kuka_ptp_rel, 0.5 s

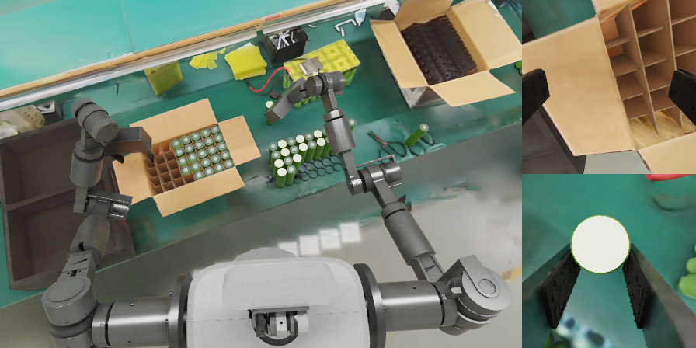R joints 160 -101 -98 -38 19 85 -32, 697 -53 126, 31 34 -89, 74 -67 0, 32. L joints -133 -77 114 -112 -45 140 -47, 482 411 219, 1 -4 -100, 0 -100 4, 94. Camera 38 23 1234, 34 -2 -94, -6 -100 0

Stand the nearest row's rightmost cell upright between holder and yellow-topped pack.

R: PTP_REL {A1 -0.07, A2 -0.06, A3 0.04, A4 0.79, A5 -0.13, A6 -0.54, A7 0.36}
R: GRIP(0.0)
